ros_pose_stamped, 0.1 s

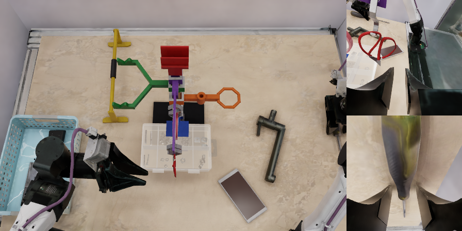R 366 -506 14, 5 -1 -100, 2 -100 1, 45. L 162 89 248, -4 -100 -1, -97 3 25, 19. Camera -7 1 983, 40 2 -92, 0 -100 -2
right_pose: {position: {x: 0.3661, y: -0.5060, z: 0.0142}, orientation: {x: 1.000, y: 0.011, z: 0.023, w: 0.003}}
right_gripper: {position: 0.0453}
left_pose: {position: {x: 0.1621, y: 0.0891, z: 0.2480}, orientation: {x: 0.555, y: -0.446, z: 0.418, w: 0.564}}
left_gripper: {position: 0.0189}

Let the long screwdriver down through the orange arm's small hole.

right_pose: {position: {x: 0.3663, y: -0.5061, z: 0.0142}, orientation: {x: 1.000, y: 0.011, z: 0.024, w: 0.004}}
right_gripper: {position: 0.0409}
left_pose: {position: {x: 0.1621, y: 0.0891, z: 0.2480}, orientation: {x: 0.555, y: -0.446, z: 0.417, w: 0.565}}
left_gripper: {position: 0.0191}
